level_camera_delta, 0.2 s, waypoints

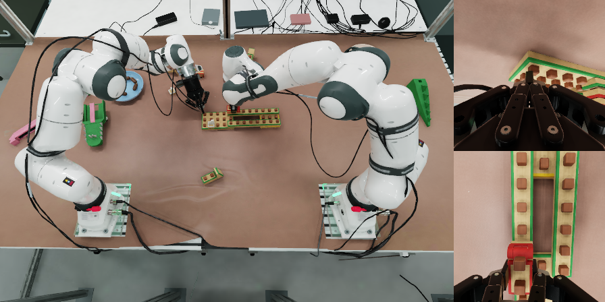R 10 1028 701, 1 100 -1, 2 -1 -100, 32. L -141 1047 701, 30 73 -61, 89 1 45, 0. Camera 1087, -2 91 42, 100 2 0

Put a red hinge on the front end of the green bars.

R505525495500500501468 L502521500500497500500
